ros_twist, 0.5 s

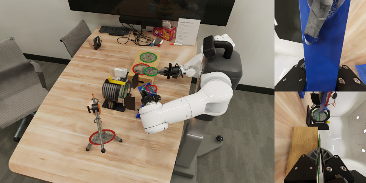R 325 -325 109, 91 41 0, 0 0 100, 4. L 391 -51 130, 55 -80 -21, -33 2 -94, 21. Camera 182 810 1042, 19 -67 -71, -96 -27 0

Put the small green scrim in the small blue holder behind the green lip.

right_twist: {linear: {x: -0.017, y: 0.008, z: 0.050}, angular: {x: 0.02, y: -0.01, z: 0.02}}
right_gripper: {position: 0.000}
left_twist: {linear: {x: 0.000, y: 0.000, z: 0.000}, angular: {x: 0.00, y: 0.00, z: 0.00}}
left_gripper: {position: 0.000}
